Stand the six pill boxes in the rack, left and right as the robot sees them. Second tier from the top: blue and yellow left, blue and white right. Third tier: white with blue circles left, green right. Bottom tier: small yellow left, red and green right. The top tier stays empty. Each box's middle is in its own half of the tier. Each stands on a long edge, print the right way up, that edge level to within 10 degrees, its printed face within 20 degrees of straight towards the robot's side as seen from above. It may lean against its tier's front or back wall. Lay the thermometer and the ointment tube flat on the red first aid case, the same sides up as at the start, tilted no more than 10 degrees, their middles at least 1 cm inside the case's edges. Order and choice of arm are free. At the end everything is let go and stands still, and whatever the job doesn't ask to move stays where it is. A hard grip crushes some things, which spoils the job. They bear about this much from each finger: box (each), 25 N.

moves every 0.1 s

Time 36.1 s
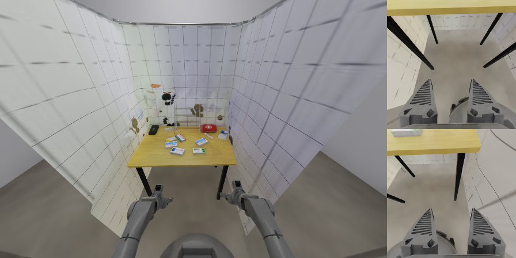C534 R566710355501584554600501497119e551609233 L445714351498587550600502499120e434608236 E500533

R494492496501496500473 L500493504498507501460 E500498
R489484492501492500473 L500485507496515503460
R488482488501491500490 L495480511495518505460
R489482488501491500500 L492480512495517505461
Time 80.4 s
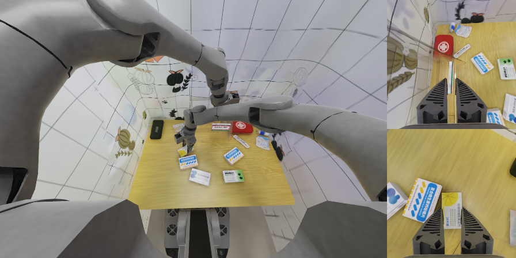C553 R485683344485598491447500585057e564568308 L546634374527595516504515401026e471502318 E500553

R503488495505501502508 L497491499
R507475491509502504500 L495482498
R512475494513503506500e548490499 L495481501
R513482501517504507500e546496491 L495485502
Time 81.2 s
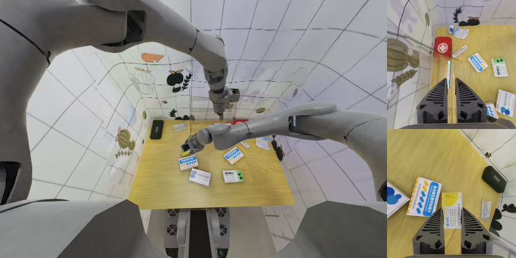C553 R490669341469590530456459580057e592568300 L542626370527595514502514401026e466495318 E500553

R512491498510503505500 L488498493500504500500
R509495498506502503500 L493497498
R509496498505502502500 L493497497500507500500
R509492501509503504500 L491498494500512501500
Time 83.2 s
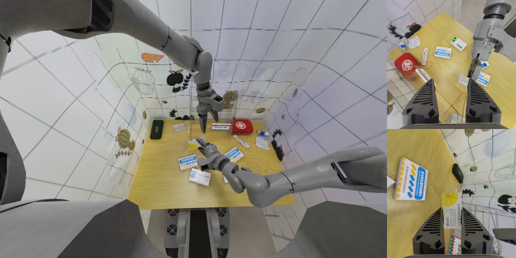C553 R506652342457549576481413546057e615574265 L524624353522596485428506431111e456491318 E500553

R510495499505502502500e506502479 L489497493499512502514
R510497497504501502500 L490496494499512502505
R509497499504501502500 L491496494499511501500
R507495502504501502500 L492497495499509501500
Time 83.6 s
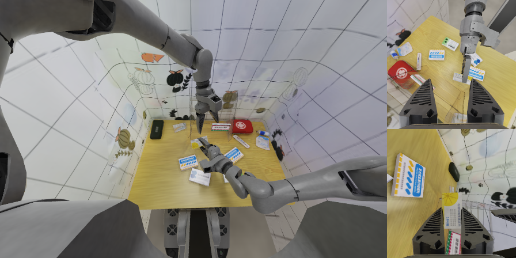C553 R510650341456543579484410540057e617574258 L521623350518596480418504443120e456491318 E500553

R510493501506502503500 L489494493499513501500
R513489502509502504500 L486490491499518502500
R516491499509502504500 L486488489499520502500
R516491500509502504500 L487488489498521502500
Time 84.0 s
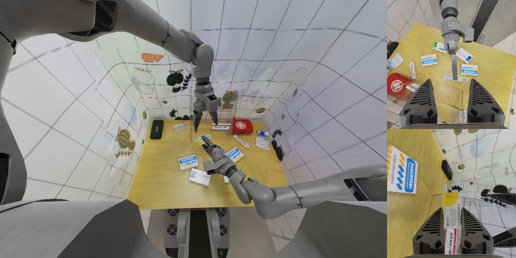C553 R514644342456529585491404528057e618574253 L517619346511596475407501464120e456492318 E500553

R511497499504501502500 L491493494499512501500
R505503498 L496499499500504500500
R502501501 L497501501e504498498
L497501502e505498498
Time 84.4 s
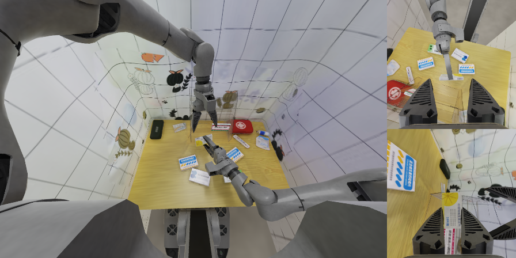C553 R516644341456527586492404526057e619574251 L515618345508596473404500471120e458492319 E500553

L499498501
L499498501
hold
hold
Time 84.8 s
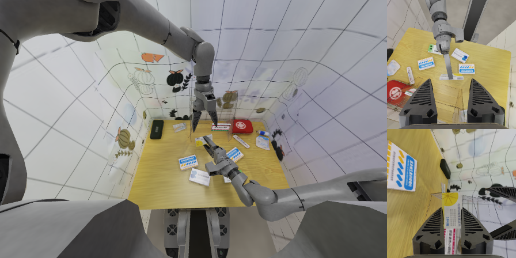C553 R516644341456527586492404526057e619574251 L515618345509596474404501471120e458492318 E500553

hold
hold
hold
hold
L500506501
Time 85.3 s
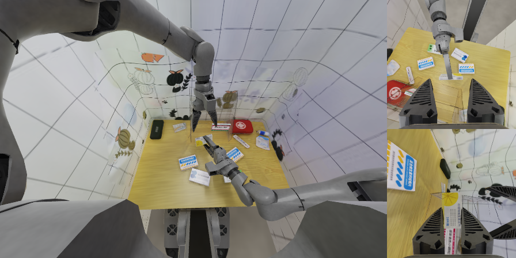C553 R516644342456527586492404527057e619574251 L515618345508596474404500471120e458492318 E500553

L499512502
L498515501
L498516500
L498516499e510507500
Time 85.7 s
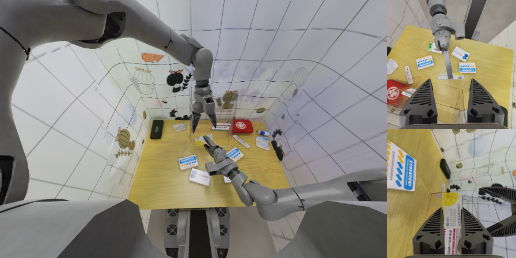C553 R516644342456527586492404526057e619574252 L514624346508596474404500471120e459495319 E500553

L499516498e511506500
L503507498
L502508498
L501513497500499501500
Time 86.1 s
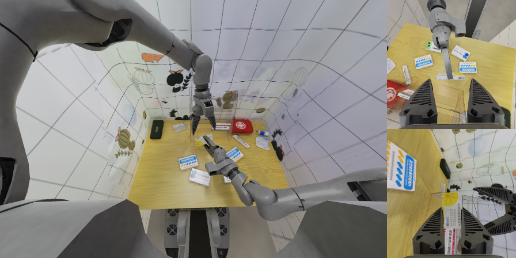C553 R516644342456527586492404526057e619574252 L515628346508596474404501471120e462497319 E500553

L500516496
L499517497
L499517497
L499516497
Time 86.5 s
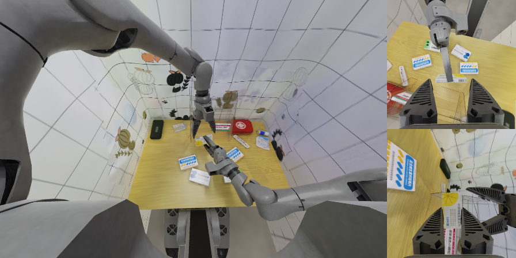C553 R516644342456527586492404526057e619574252 L515633344508596474404500471120e463500320 E500553

L499516497
L499517497
L500517497
L499511499
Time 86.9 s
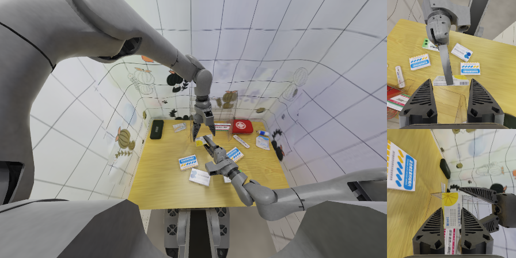C553 R516644342456527586492404526057e619574252 L515639343508596474404500471120e464503321 E500553

L499505500500500501495
L498502501500500501495
L498501500500500501495
L498501499500500500495
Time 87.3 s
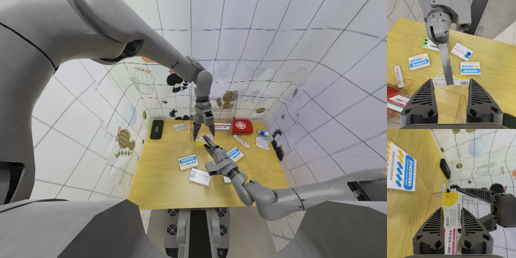C553 R516644342456527586492404527057e619574252 L515640343508596474404500471112e465504321 E500553

L499501499500500500495
L499501499500500500495
L499500500500500500495
L499500500500500500495
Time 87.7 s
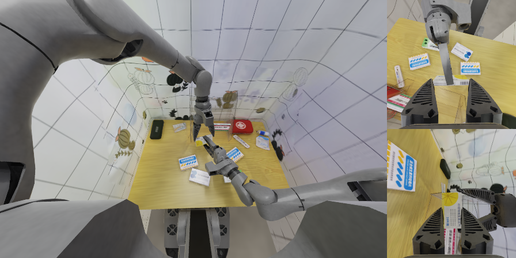C553 R516644342456527586492404527057e619574252 L515640343508596474404500471111e464504321 E500553

R501500500501501500540 L499500500500500500508
R501500500501501500540
R500502498499500499527
R500501498500500499509
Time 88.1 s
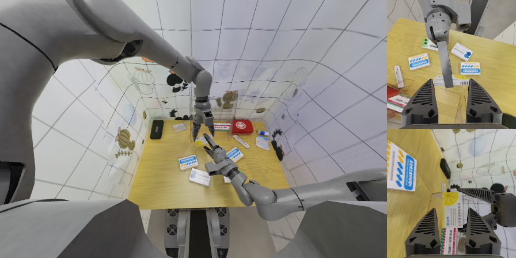C553 R516644342457528586492404527100e618574251 L515640343508596474404500471111e464504321 E500553

hold
hold
hold
hold
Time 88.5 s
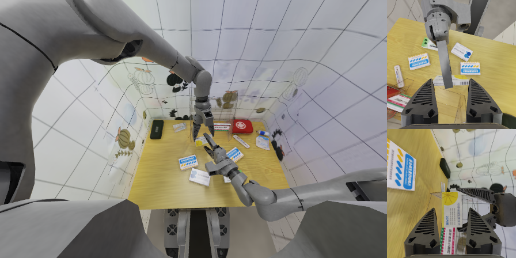C553 R516644342457527586492404526102e619574251 L515640343508596474404500471111e464503321 E500553

R506489486 L499489517505504501500
R514478473 L498477535510508502500
R518475471 L501471541512509502500
R518476474 L501473538512509502500
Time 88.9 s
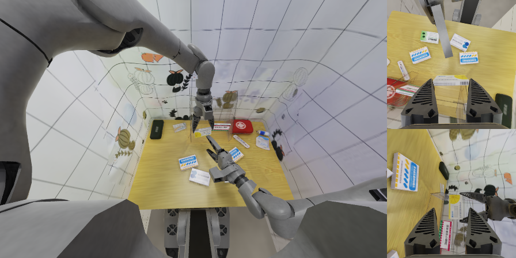C553 R520636332456527586492404526102e624567246 L514632355503599486402500480111e466499319 E500553

R517478476 L500475534510508501500
R516480478 L502476532509507501500
R514482480 L502478529509507501500
R513483481 L503480526508507501500
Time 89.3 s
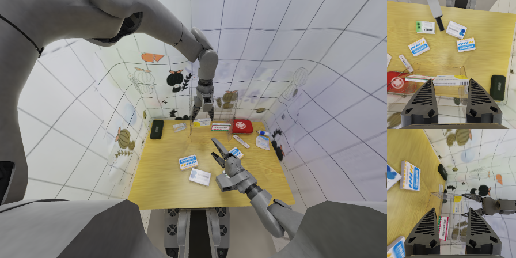C553 R525628322456527586492404526102e628558240 L513624368499600498400499491111e469495317 E500553

R512485483 L503481524507506500500
R512486484 L503482523507505500500
R507492490 L503489513504503500500
R503498497 L503495504
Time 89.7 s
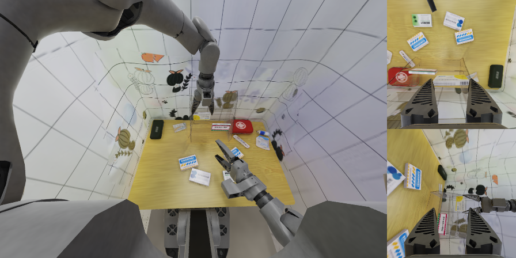C553 R528623317457527586491404526102e630552236 L513619374499600505400499496111e470493316 E500553

L503498501
L503498500
L502499499
L502499499
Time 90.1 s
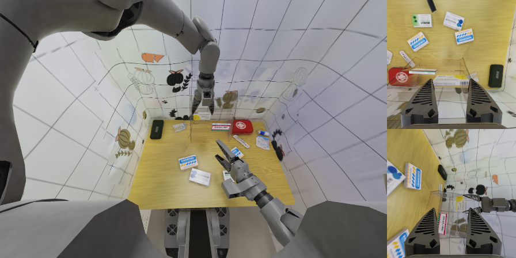C553 R529623317457527586491404526102e630552236 L513619374499600505400499496111e470493316 E500553

L502498500
L502498500
hold
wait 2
R500501500e500499499
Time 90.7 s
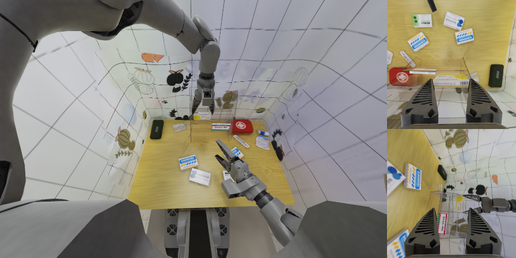C553 R529623317457527586491404526102e630552236 L514619374499600506400499496111e470493316 E500553

R500506502498500500500e500500500
R501513503496500499500e500502500
R503519506494501497500e499505500
R503525506493502497500e498507500
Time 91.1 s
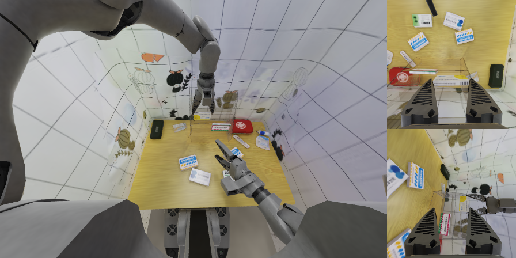C553 R529627319458531585490405530102e630552236 L514619375499600506400499496111e470493316 E500553

R504530506491502497500e497509500
R505535505489502496500e497509499
R505536505488502495500e497511499
R506538502487502496500e496512499
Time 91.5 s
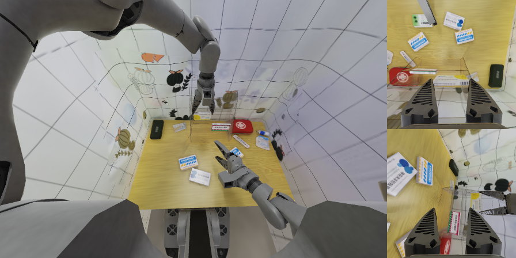C553 R531641324463546581485411544102e629557236 L514619375499600506400499496111e470493316 E500553

R507539501486503496500e496512499
R509540499485503495500e495513499
R510538497484504496500e495512498
R511536494483504496500e495511497
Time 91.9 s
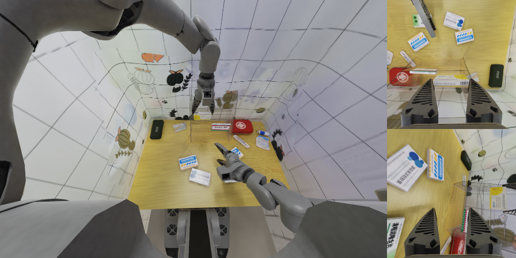C553 R535653327469562573483421559102e627561236 L514619375499600506400499496111e470493316 E500553

R512533490482504497500e495510497
R513530487482504497500e496509496
R514527483482504497500e495509496
R515523480481504498500e496508496
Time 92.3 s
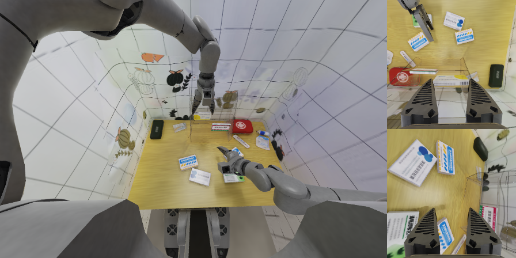C553 R542665325477580555484441579102e625565236 L514619375499600506400499496111e470493316 E500553

R515518478481504498500e496507495
R515515474481504499500e496506495
R515509473482505500500e497505494
R515505470483504499500e497503494
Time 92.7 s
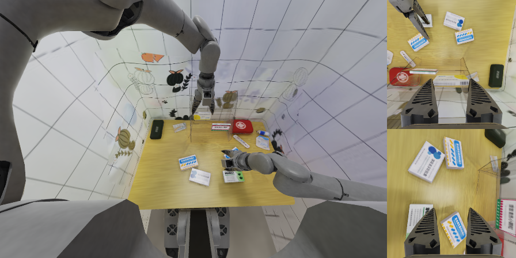C553 R549668317482592535488462592102e624567235 L514619375499600506400499496111e470493316 E500553

R514502469483504499500e498503495
R513497471484504500500e498502495
R513494473486503501500e499500494
R512493471486503501500e499499493
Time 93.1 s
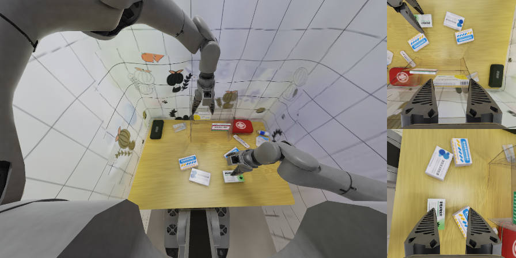C553 R555665308484597517492482598102e624567233 L514619375499600506400499496111e470493316 E500553

R510493470487503501500e499500494
R508491475489502501500e499500495
R507492477490502501500e499500496
R506493482492502501500e500500497
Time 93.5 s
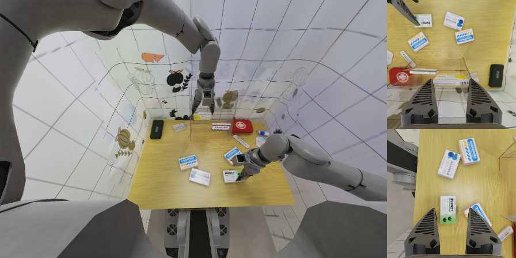C553 R559661300483598504495495600102e624567232 L514619375499600506400499496111e470493316 E500553

R504495487494501500500e500500497
R502498491496501500500e500500498
R501498499e500499498
R502499500
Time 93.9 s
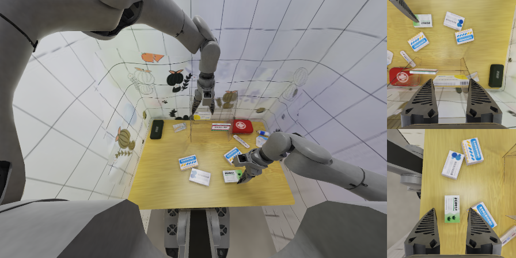C553 R560661297483599500495499600102e623567232 L514619375499600506400499496111e470493316 E500553

hold
hold
hold
hold
hold
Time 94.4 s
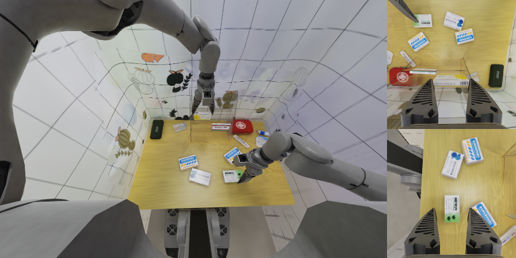C553 R560660297483599500496500600102e623567232 L514619375499600506400499496111e470493316 E500553

hold
hold
R500506500500500500495 L500503500
R499512500500500500495 L500507500
R499514502501500501495 L500509500
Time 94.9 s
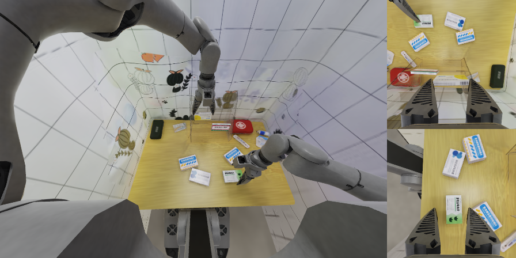C553 R560664296483598499497501600096e623568231 L515620374500600505400500497111e470493316 E500553

R500513506502499500495e504495506 L498510501
R499514501501499500495e504495508 L497510502
R503512506501500499495 L498510502
R501513503 L498510503501500500500
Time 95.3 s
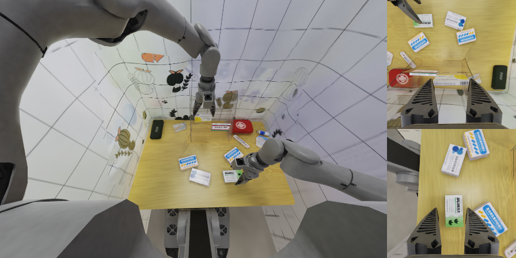C553 R559670295482598498497501600088e623568232 L515623374500600505400500497111e471495316 E500553

R499507506 L497507503
R499507506 L496509502
R499511504e500501502 L496512503
R500513504e500501502 L496515503
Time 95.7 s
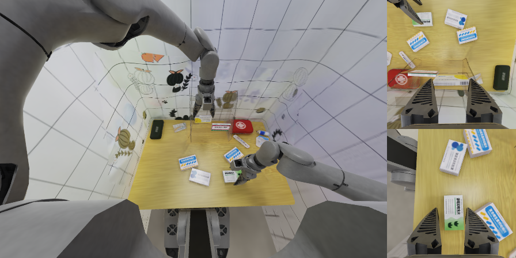C553 R559674296483598499497501600088e622570232 L515626374501600505400501497111e471497317 E500553

R500512505 L496515503
R499513503 L496515503
R499513505 L497515503
R499514505 L497515503
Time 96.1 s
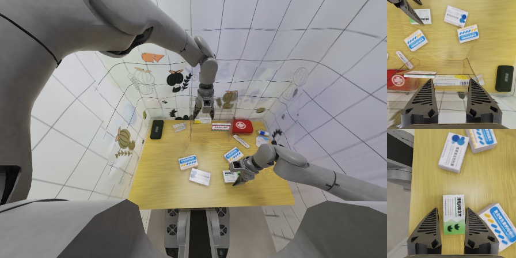C553 R559680296483598498497501600088e621571232 L515631374501600505400501497111e472501318 E500553

R499508505 L496510502
R499502504 L496511502
R500501504 L496514503
R500502503 L497517503
